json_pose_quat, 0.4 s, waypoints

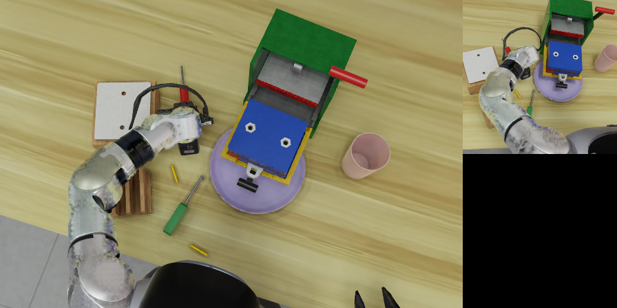R 126 -242 162, 82 40 -42, -44 90 0, 39. L 373 180 34, 42 21 -88, 44 -90 -1, 18. Camera 73 -18 978, 25 8 -97, 31 -95 0
{"right": {"position": [0.126, -0.242, 0.162], "rotation": [0.526, -0.189, 0.820, 0.121], "gripper": 0.039}, "left": {"position": [0.373, 0.180, 0.034], "rotation": [0.059, -0.946, -0.216, -0.237], "gripper": 0.018}}

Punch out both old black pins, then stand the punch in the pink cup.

{"right": {"position": [0.126, -0.242, 0.161], "rotation": [0.526, -0.188, 0.820, 0.121], "gripper": 0.040}, "left": {"position": [0.364, 0.152, 0.107], "rotation": [-0.103, -0.923, -0.332, -0.164], "gripper": 0.000}}
